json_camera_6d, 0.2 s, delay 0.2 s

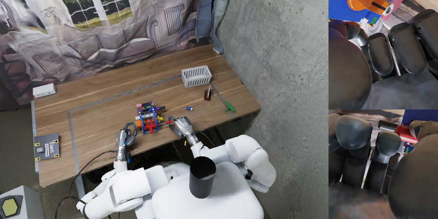R 32 79 1350, -54 -13 83, -4 99 13, 12, tips -44 -155 228, -44 -177 229, -8 -128 156, 13 -124 144, 20 -139 139. L -171 100 1289, 72 -48 50, -65 -71 26, 0, tips -43 167 216, -45 171 217, -16 144 139, 0 148 130, 17 150 127. Camera 1238, 0 -55 -83
{"right": {"position": [0.032, 0.079, 1.350], "rotation": [0.839, -0.039, 0.543, -0.039, 0.991, 0.132], "gripper": 0.012, "thumb": [-0.044, -0.155, 0.228], "index": [-0.044, -0.177, 0.229], "middle": [-0.008, -0.128, 0.156], "ring": [0.013, -0.124, 0.144], "little": [0.020, -0.139, 0.139]}, "left": {"position": [-0.171, 0.100, 1.289], "rotation": [-0.236, 0.514, 0.825, -0.654, -0.712, 0.256], "gripper": 0.000, "thumb": [-0.043, 0.167, 0.216], "index": [-0.045, 0.171, 0.217], "middle": [-0.016, 0.144, 0.139], "ring": [0.000, 0.148, 0.130], "little": [0.017, 0.150, 0.127]}}

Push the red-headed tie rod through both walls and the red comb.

{"right": {"position": [0.032, 0.080, 1.350], "rotation": [0.839, -0.040, 0.543, -0.039, 0.990, 0.133], "gripper": 0.000, "thumb": [-0.045, -0.154, 0.229], "index": [-0.044, -0.177, 0.229], "middle": [-0.008, -0.128, 0.156], "ring": [0.013, -0.124, 0.144], "little": [0.020, -0.139, 0.139]}, "left": {"position": [-0.161, 0.105, 1.298], "rotation": [-0.072, 0.587, 0.806, -0.715, -0.594, 0.369], "gripper": 0.000, "thumb": [-0.043, 0.167, 0.216], "index": [-0.045, 0.171, 0.217], "middle": [-0.016, 0.144, 0.139], "ring": [0.000, 0.148, 0.130], "little": [0.017, 0.150, 0.127]}}
